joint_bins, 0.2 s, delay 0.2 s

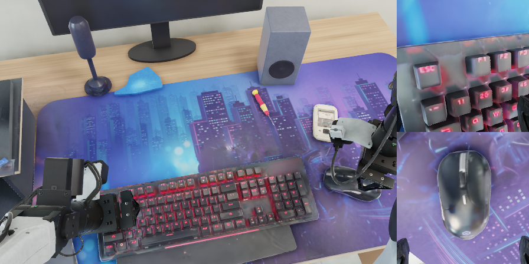R joints -32 104 80 -66 -1 -87, 281 -404 92, 0 1 -100, 81 -58 0, 91. L joints -13 86 40 -16 14 -12, 307 119 39, 38 -34 -86, -14 -94 31, 98. Camera -15 4 751, 56 -11 -82, -19 -98 0

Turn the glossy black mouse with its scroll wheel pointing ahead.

128 128 128 128 128 128 234 128 128 128 128 128 128 255
